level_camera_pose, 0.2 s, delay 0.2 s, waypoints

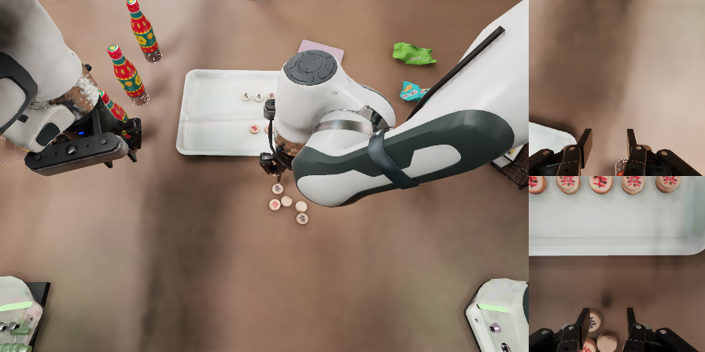R 72 658 295, 1 100 -2, 100 -1 -1, 42. L -264 526 271, 0 100 0, -96 0 -29, 41. Camera 700, 2 91 41, 100 -2 0
R518665324501600498600499499042 L434631318500600500404500471041

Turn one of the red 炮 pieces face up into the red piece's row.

R524663312500600500594500534041
